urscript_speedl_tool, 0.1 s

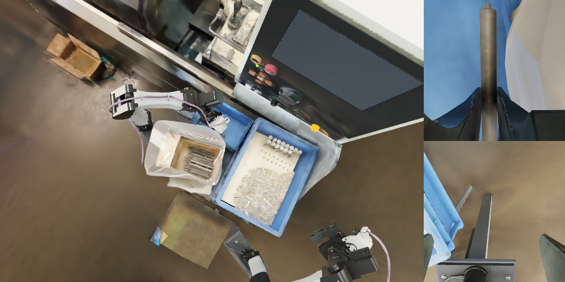R 416 994 -230, 36 89 30, 62 2 -78, 87. L 13 1186 232, 49 71 -51, -69 -4 -72, 12. Camera 1299, 0 99 14, 100 0 0

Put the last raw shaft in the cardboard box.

speedl(in_tool([0.000, 0.000, 0.000, 0.00, 0.00, 0.00]), a=5) # right
rq_move(0) # right
speedl(in_tool([0.100, 0.071, -0.092, 0.29, -0.18, -0.29]), a=5) # left
rq_move(255) # left
